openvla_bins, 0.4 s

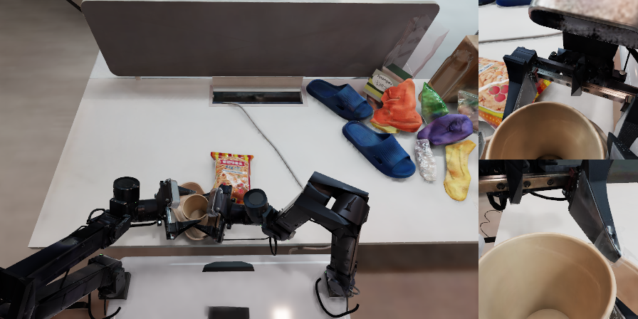R -115 149 832, -97 -3 24, 16 -83 53, 83. L -128 132 804, 91 -2 41, 25 82 -52, 87. Camera 869, 2 -53 -85

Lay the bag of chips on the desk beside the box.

188 129 106 128 129 128 243 114 107 125 87 120 117 238
